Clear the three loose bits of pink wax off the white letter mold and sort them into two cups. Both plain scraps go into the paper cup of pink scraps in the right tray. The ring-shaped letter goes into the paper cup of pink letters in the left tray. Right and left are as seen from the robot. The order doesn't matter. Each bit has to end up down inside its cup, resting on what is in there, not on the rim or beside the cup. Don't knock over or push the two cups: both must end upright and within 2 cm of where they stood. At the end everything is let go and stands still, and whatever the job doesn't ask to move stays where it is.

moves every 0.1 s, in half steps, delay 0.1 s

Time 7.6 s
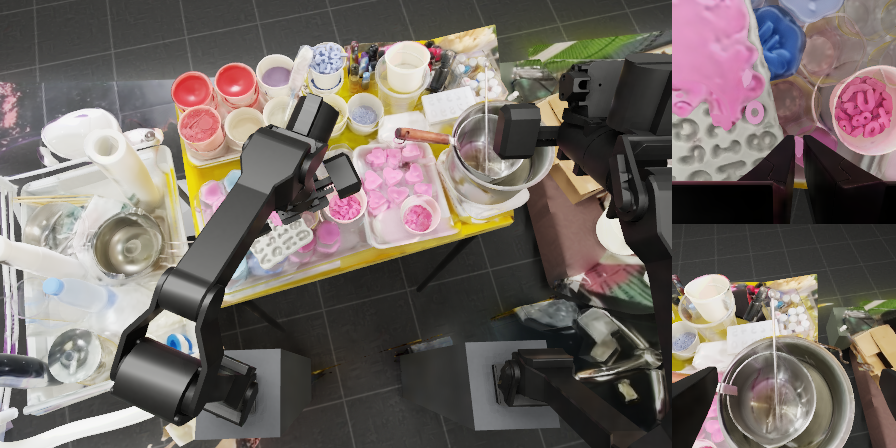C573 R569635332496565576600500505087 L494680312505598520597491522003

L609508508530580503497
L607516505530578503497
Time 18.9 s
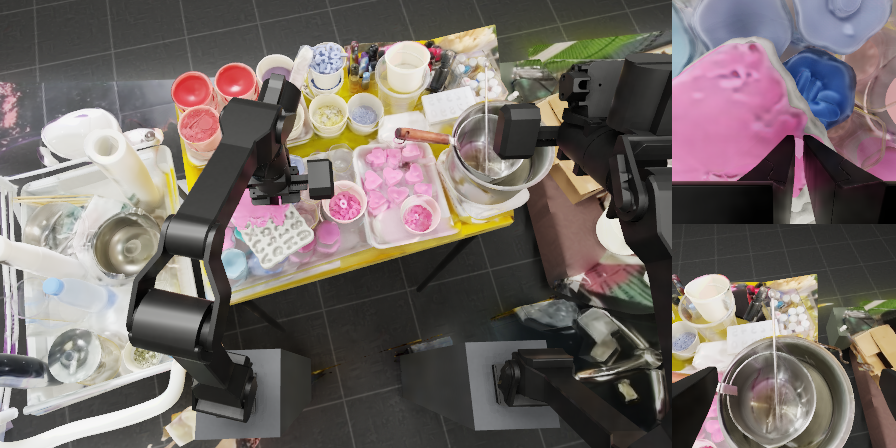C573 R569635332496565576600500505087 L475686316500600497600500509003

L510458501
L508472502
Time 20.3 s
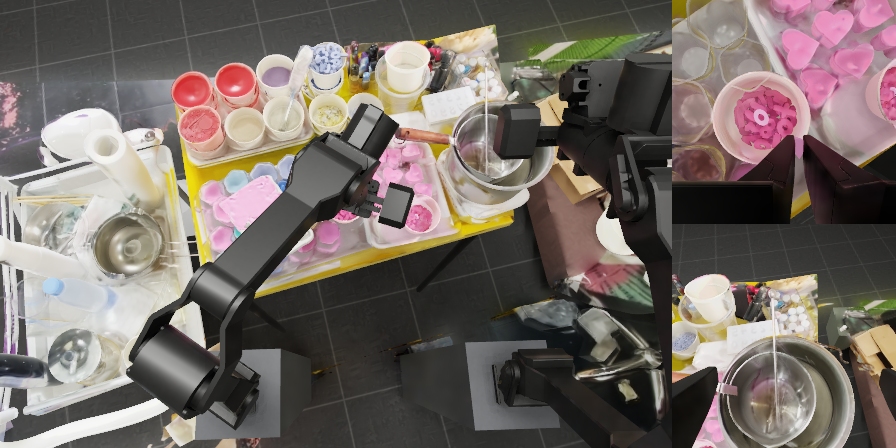C573 R569635332496565576600500505087 L514681316519593531591495459003

L621532497532538491497
L603544498526532494497
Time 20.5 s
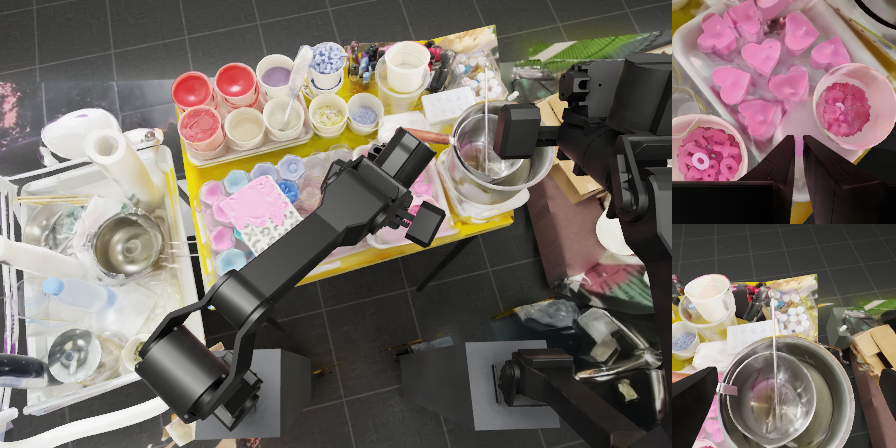C573 R569635332496565576600500505087 L527684315528588538584497446003

L569556504516518495497
L539564507506506499497
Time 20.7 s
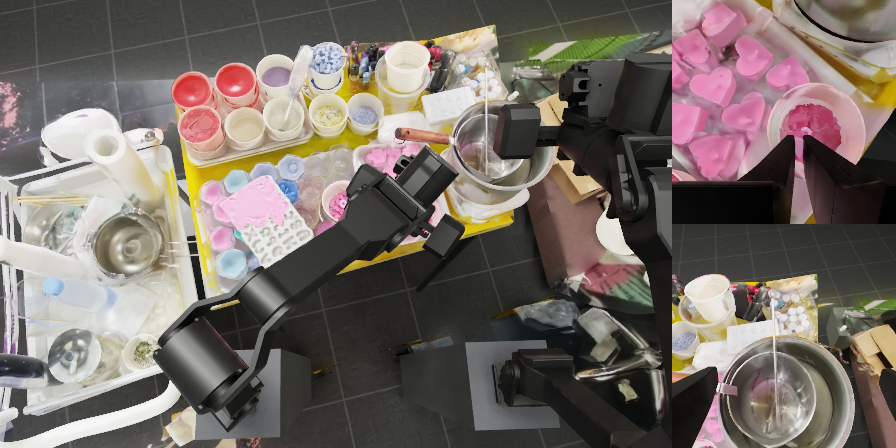C573 R569635332496565576600500505087 L535689315533585542579500438003

L517554509
L507542508
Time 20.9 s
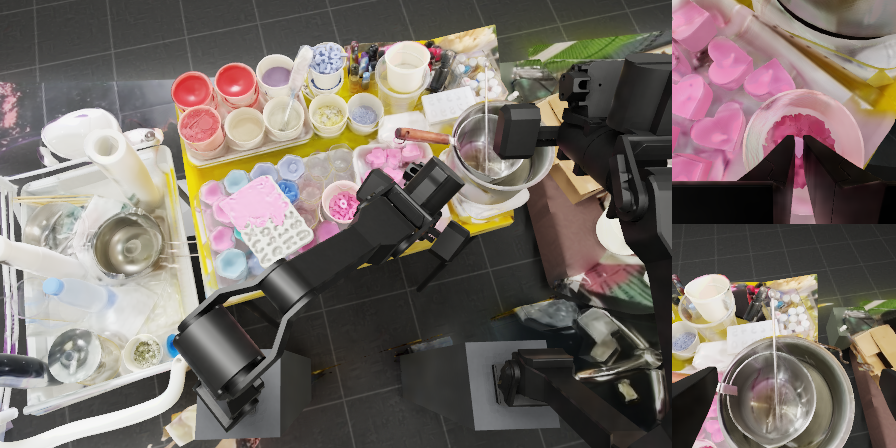C573 R569635332496565576600500505087 L537695316532585542579500439003

L502520503500500500515
L500506500500500500515
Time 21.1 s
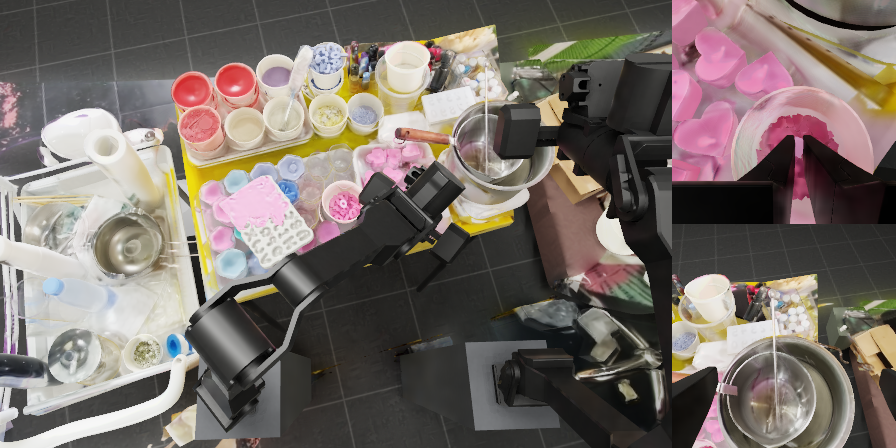C573 R569635332496565576600500505087 L537698316532585542579500439004

L500500500500500500513
hold
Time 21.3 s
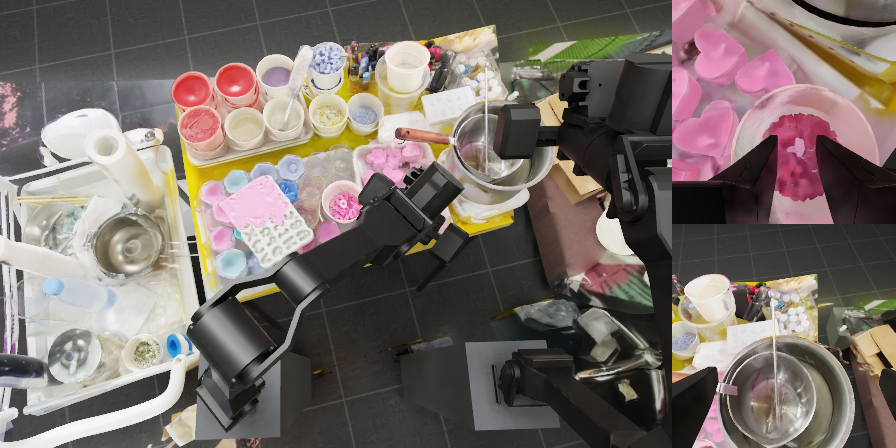C573 R569635332496565576600500505087 L537698316532585542579500439018

hold
hold
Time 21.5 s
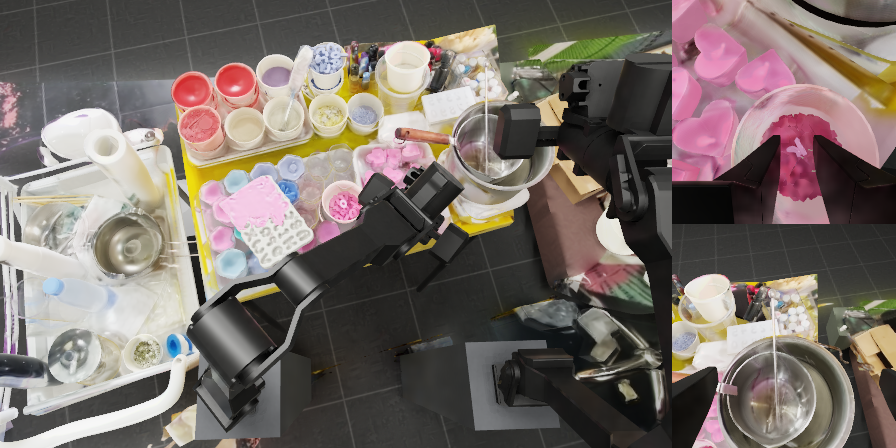C573 R569635332496565576600500505087 L537698316532585542579500439018

L498478497
L493456492
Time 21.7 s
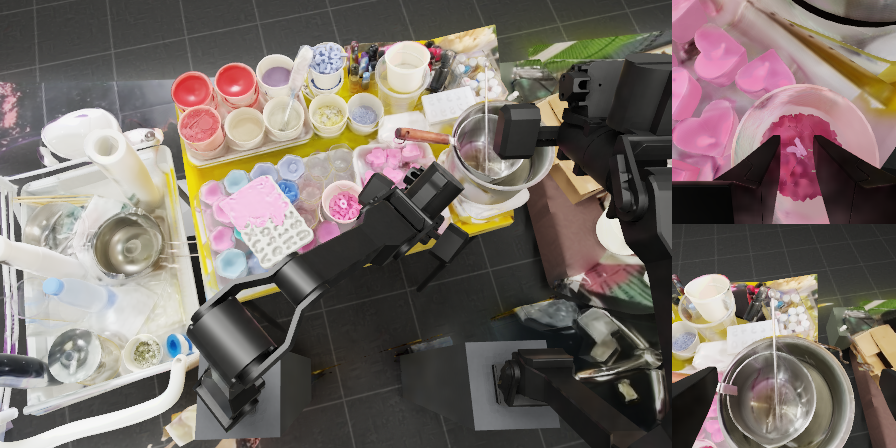C573 R569635332496565576600500505087 L536697316532585542579500439018

L473426481
L454406473
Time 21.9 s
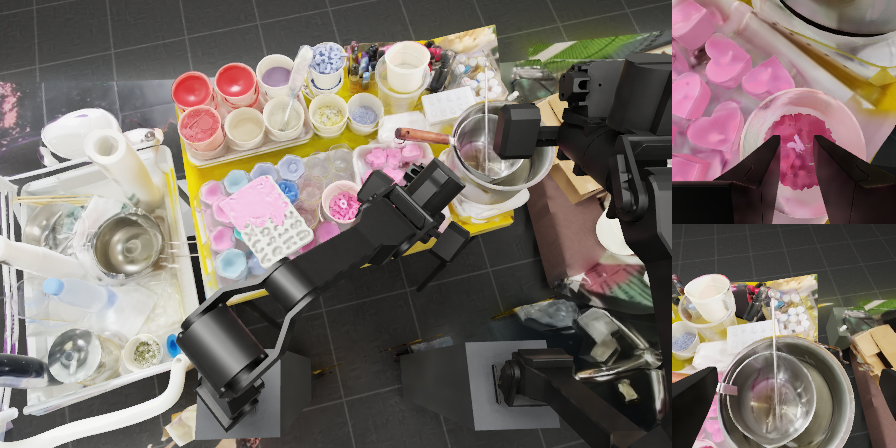C573 R569635332496565576600500505087 L533687314532585542579500439018

L439412471500500500540
L428428472500500500540
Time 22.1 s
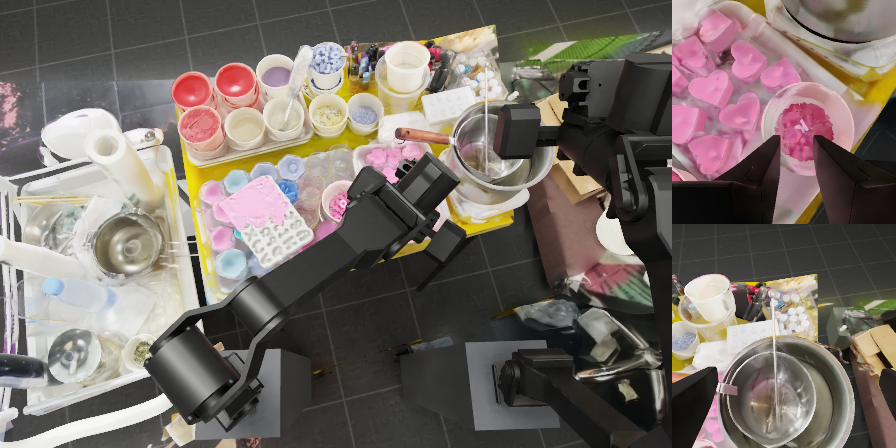C573 R569635332496565576600500505087 L529680312532585542580500440031

L441452479500500500540
L459468482498502501532
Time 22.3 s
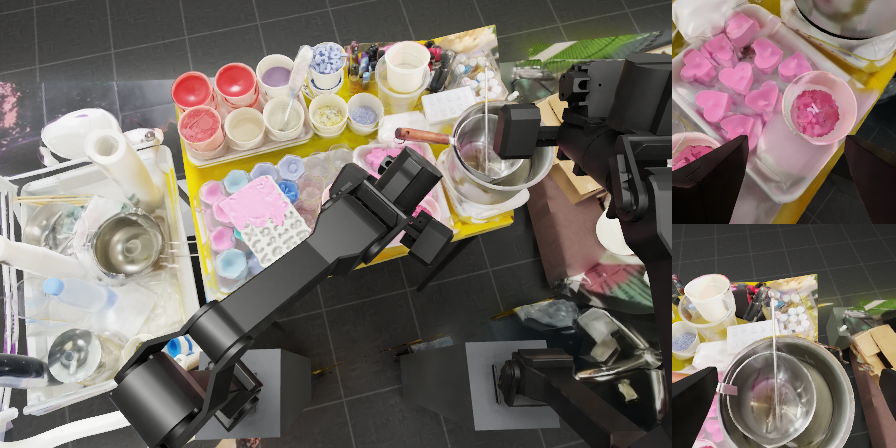C573 R569635332496565576600500505087 L522673310532585542580500440074

L481488490498502501518
L494494497
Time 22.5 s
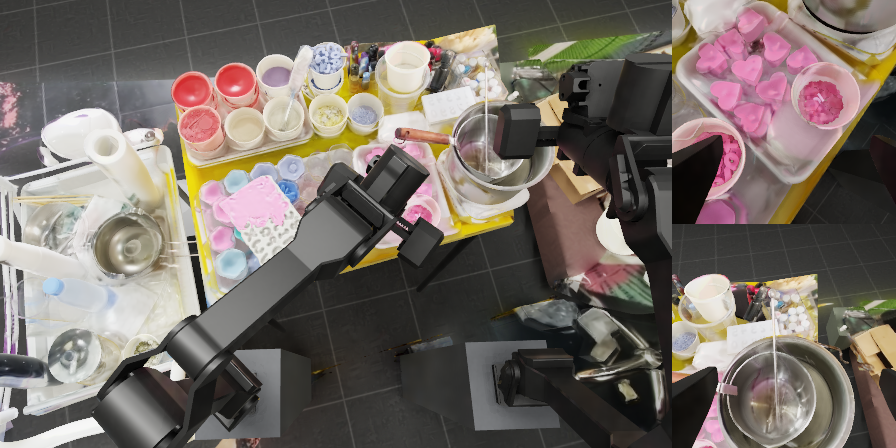C573 R569635332496565576600500505086 L520672309532585541579500439087

hold
hold
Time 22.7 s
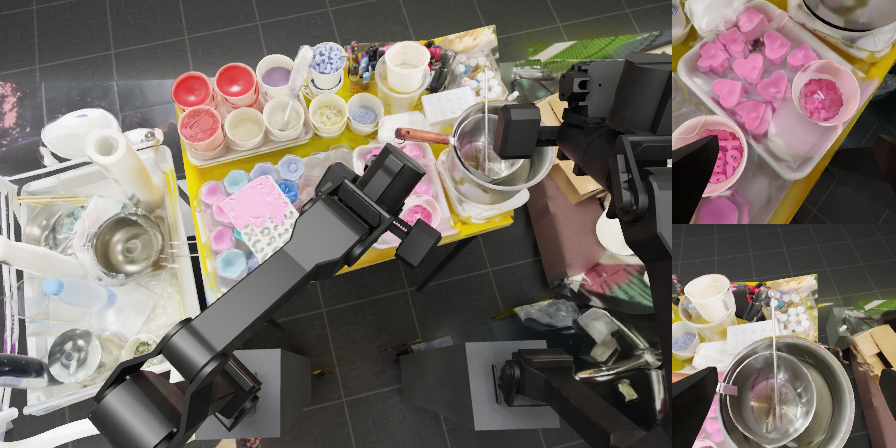C573 R569635332496565576600500505086 L520672309533585542579500439085

hold
hold
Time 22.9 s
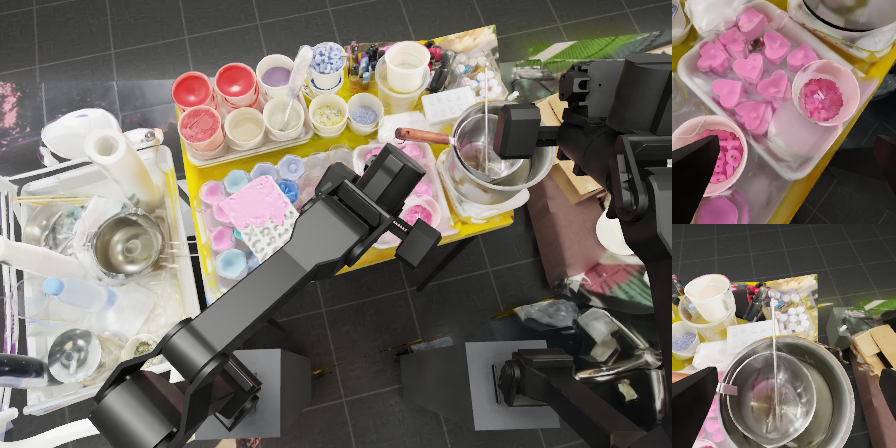C573 R569635332496565576600500505086 L520672309533585542579500439085

hold
hold
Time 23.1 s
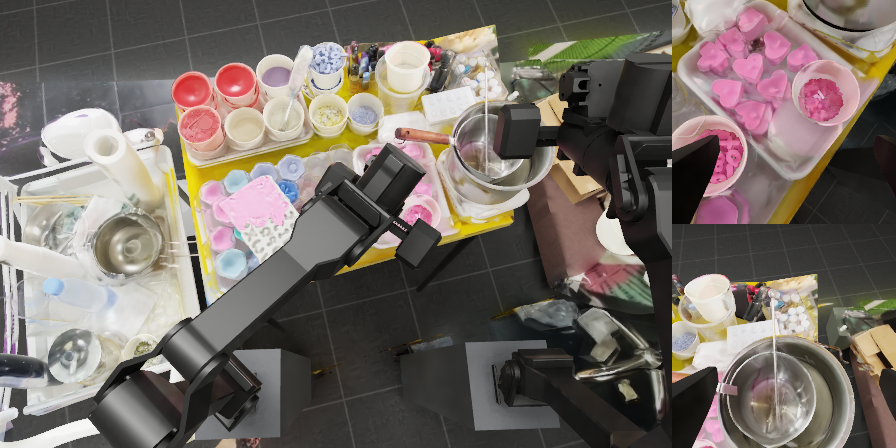C573 R569635332496565576600500505086 L520672309533585542579500439085

hold
hold
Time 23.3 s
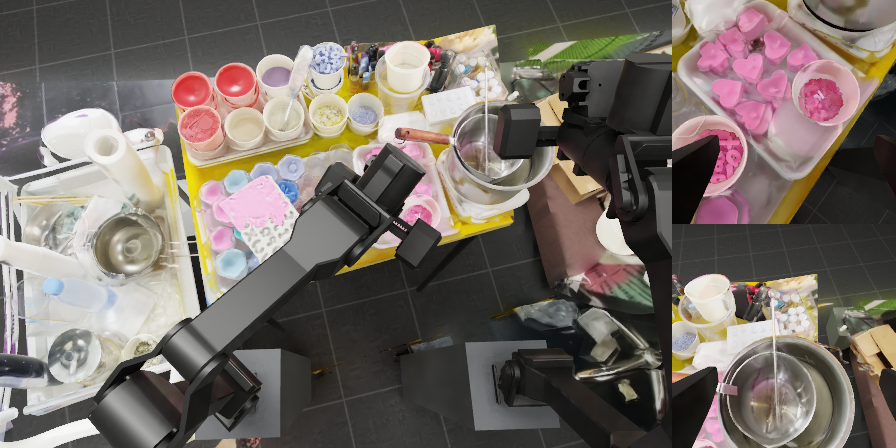C573 R569635332496565576600500505086 L520672309533585542579500439085

hold
hold
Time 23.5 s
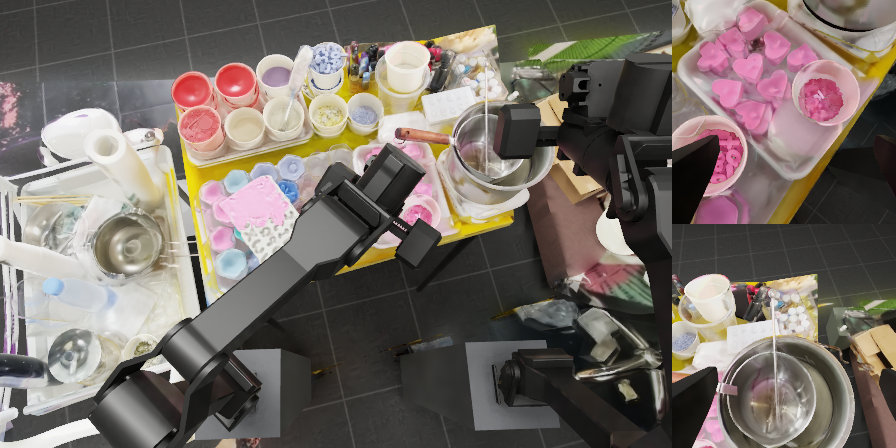C573 R569635332496565576600500505086 L520672309533585542579500439085

hold
hold
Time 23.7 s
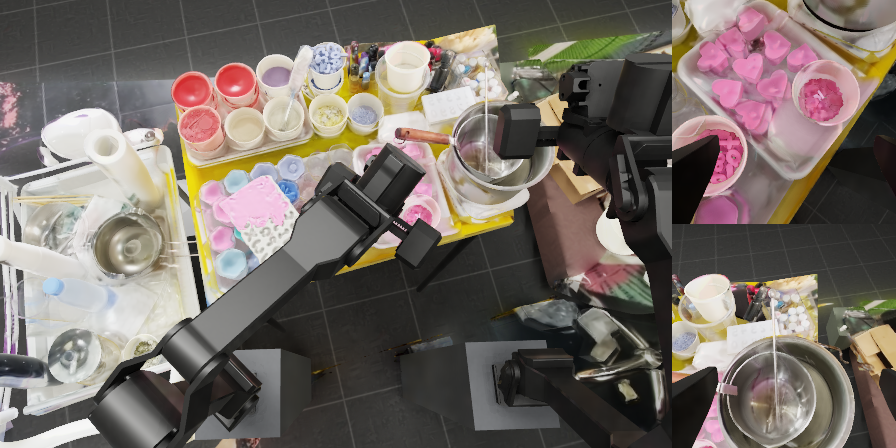C573 R569635332496565576600500505086 L520672309533585542579500439085

hold
hold
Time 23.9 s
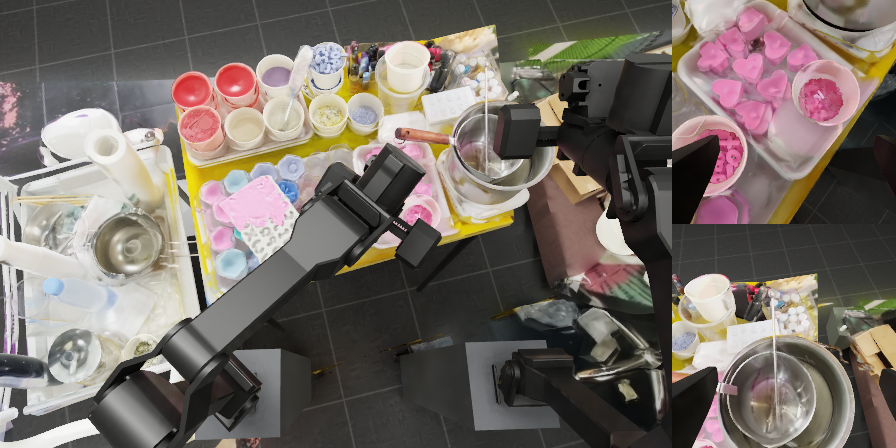C573 R569635332496565576600500505086 L520672309533585542579500439085

done
